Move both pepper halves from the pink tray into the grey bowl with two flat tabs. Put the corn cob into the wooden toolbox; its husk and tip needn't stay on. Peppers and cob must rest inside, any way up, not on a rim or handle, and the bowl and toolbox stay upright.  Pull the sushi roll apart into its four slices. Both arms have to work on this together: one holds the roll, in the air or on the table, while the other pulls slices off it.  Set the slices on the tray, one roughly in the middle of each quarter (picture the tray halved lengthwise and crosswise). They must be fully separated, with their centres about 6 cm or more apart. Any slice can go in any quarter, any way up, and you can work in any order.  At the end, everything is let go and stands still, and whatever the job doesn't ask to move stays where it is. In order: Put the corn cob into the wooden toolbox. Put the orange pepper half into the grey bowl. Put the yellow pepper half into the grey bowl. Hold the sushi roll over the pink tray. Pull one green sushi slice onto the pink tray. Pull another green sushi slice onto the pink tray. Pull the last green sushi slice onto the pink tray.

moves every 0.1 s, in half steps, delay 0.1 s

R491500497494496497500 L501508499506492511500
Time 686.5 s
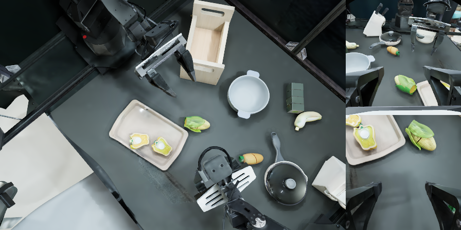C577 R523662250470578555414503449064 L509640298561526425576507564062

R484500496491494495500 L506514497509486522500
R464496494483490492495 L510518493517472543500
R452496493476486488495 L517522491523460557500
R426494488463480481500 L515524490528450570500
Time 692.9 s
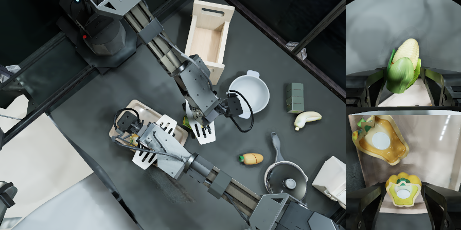C577 R489676263500600499441499419047 L513674283498600501477499597048

R500476500 L517348541496512496490
R501448501500502500490 L519354567496514496490
R524412506501520501490 L526382604496514496490
R541380511503536506490 L528406625496514496490
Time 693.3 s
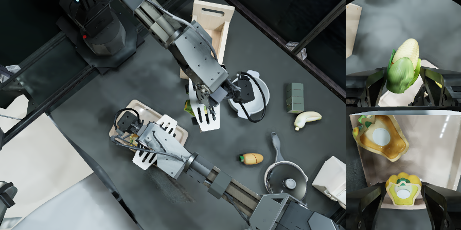C577 R491672262503600497439499421047 L515650293499600500488500599047

R581388522506558505490 L526438642497514497490
R617416528504574504490 L522460649497514497490
R637452533503580503490 L519476652497514497490
R641472537503580503490 L517486651500514497490
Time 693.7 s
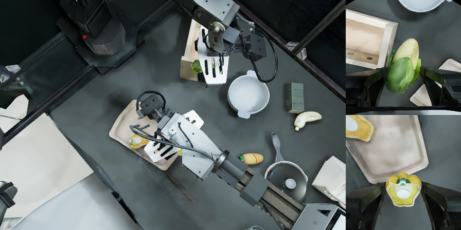C577 R504659265501600498416500446047 L519643315499600499498501600047

R636484545503580503490 L517512642500514497490
R629488555503580503490 L517534634500514497490
R620490571501580501490 L511576596499508499490
R614490586501580501490 L506604561
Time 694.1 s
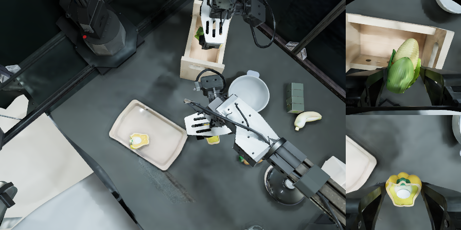C577 R527657274500600499400500493047 L522647339500600499508501600047

R605494596501580501490 L504620525
R595496606501580501490 L503618508
R584522604501572501490 L503590506
R578546598500562500490 L502564504
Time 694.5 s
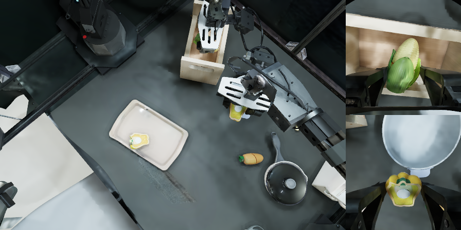C577 R545657291499600500409500541047 L523666344501600499509501600047

R552570568501538501490 L503532506
R528586540501520501490 L500516506
R509572520501508501490 L502504507
R502560504 L500504506
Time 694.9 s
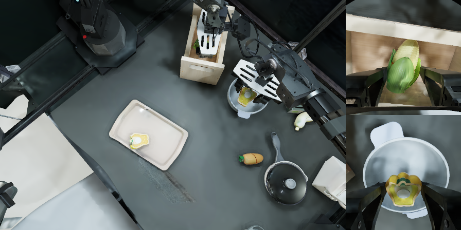C577 R554670303499600501420499560047 L523672344501600499509501600047

R500534500 L500504506
R501516499 L500504506
R501508499 L500502506
R503506497
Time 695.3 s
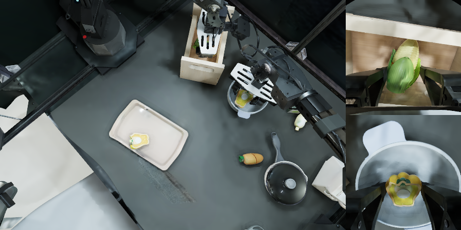C577 R554674303499600501420499560047 L523672344501600499508501600047

R501508499
R503508497
R501504499
hold
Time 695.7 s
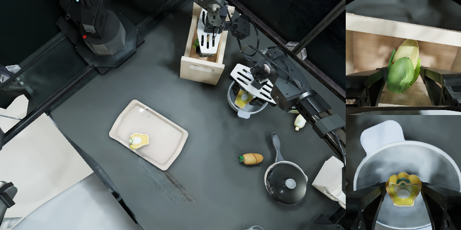C577 R554674303499600500421499561047 L523672345501600499508501600047

hold
hold
R500500500500502500514 L500500500500502500514
R500500500500502500512 L500500500500502500512
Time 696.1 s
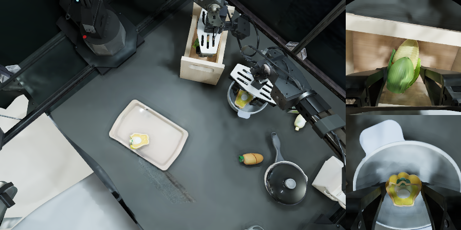C577 R554674303499600500421499561048 L523672345501600499509501600048

R500500500500500500509 L500500500500500500509
hold
hold
hold
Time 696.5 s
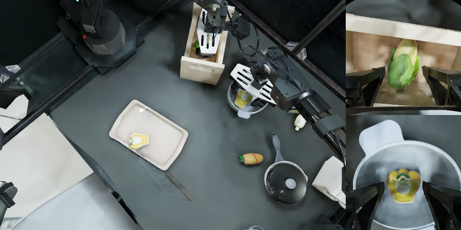C577 R554674303499600500421499562056 L523672345501600499509501600058

R500476500 L500472500
R500452500 L500446500
R516420498508488494496 L503396494500494497500
R528392499519474488500 L504358490500488494500
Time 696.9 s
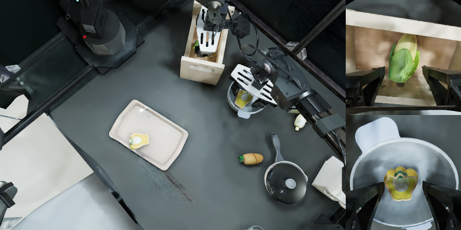C577 R555672301500600498421502561056 L521668345498600499509501600058

R563406488535456483500 L489346471500478494500
R594438473543442477500 L474350451500472494500
R614470467550436479500 L451392418500472494500
R623488465555434480500 L435428397500472494500
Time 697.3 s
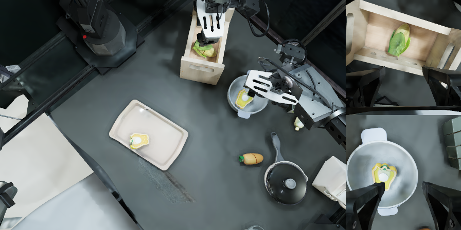C577 R566661297508598518407501536055 L518646340499600499492500600058

R625500466553438487500 L423474384498472496500
R619504467552442491500 L413506380497472497500
R594506473535462498500 L412534384499472499500
R570506478521482501500 L413546385500472497500
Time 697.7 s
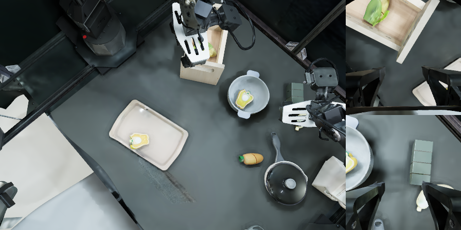C577 R588661291503587549400504498055 L504642320500600499471501596058

R532504489510494504500 L416558391500472497500
R511502494 L419564394499476499500
L435560417500486500500
L448550435500494500500
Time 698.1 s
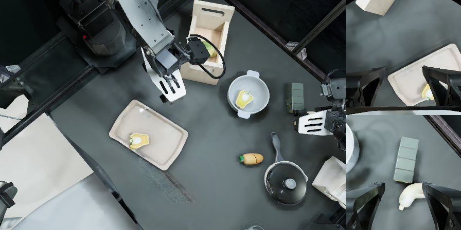C577 R594662289499584555400503493055 L490652300501600498454502589058

L472530465
L485514486
L496504499
L497502500
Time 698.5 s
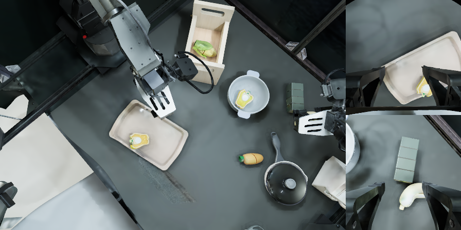C577 R594662289499584555400503493055 L485657294501600498453502588058

L497502500
L496502499
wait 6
R500516506 L489494479
R502534510500502497500 L480490462
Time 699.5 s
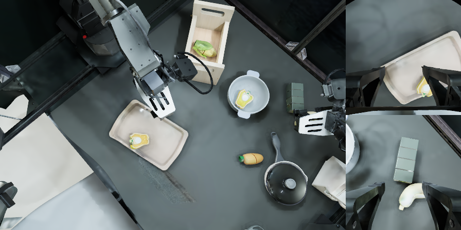C577 R594662289499583555400503493055 L484657294501600498452502588058

R501558517 L464480422500506500500
R498574520 L453472395499508499500
R496562519 L451484394499508499500
R495548517 L457498405499508499500
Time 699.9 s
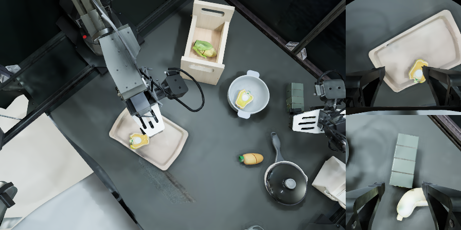C577 R595670291501583555400504495055 L477655282500600500454500589058

R495526511 L472542430497506500500
R495512509 L483580448496506499500
R497506506 L495594470
R495504506 L497596489
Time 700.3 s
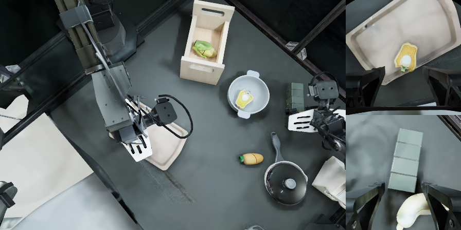C577 R595674293500583555400504494055 L471667270500600499458501591058

R495504506 L500572497
R495502506 L501552499
R497504503 L501524499
L501508499
